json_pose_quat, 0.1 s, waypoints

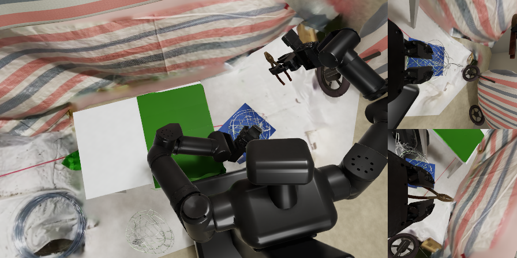R 538 -287 173, 37 25 -89, 57 -82 0, 39. L 283 -137 -5, 41 -58 -71, -82 -57 0, 22. Camera 78 220 1216, 23 -6 -97, -24 -97 0
{"right": {"position": [0.538, -0.287, 0.173], "rotation": [0.068, -0.929, -0.291, -0.219], "gripper": 0.039}, "left": {"position": [0.283, -0.137, -0.005], "rotation": [0.175, 0.820, -0.427, 0.339], "gripper": 0.022}}

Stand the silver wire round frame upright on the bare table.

{"right": {"position": [0.537, -0.288, 0.172], "rotation": [0.069, -0.929, -0.291, -0.219], "gripper": 0.000}, "left": {"position": [0.286, -0.138, 0.001], "rotation": [0.177, 0.822, -0.418, 0.343], "gripper": 0.000}}
